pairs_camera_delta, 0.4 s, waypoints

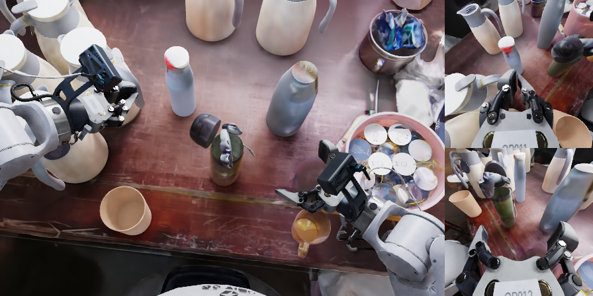R 142 33 730, -73 -54 41, 67 -68 29, 126. L -166 -100 702, 67 -37 64, 58 80 -14, 0. Camera 874, 3 -34 -94

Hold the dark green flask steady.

R: position x=-24 y=+8 z=+11 rotation rx=+1.8 ry=-2.4 rz=-2.9 | L: position x=+25 y=-6 z=+14 rotation rx=-0.9 ry=-0.3 rz=+1.1
